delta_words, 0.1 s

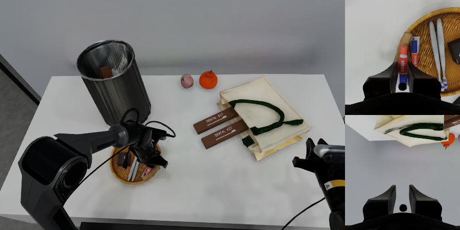R 343 580 262, 12 31 94, -99 -1 13, 22. L -134 764 287, 2 100 -4, -88 3 47, 16. Camera 851, -6 84 54, 100 8 0

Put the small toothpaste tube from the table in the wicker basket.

R right 0 open 1 L left 36 down 23 away 10 tipaway 1 ccw 14 close 6
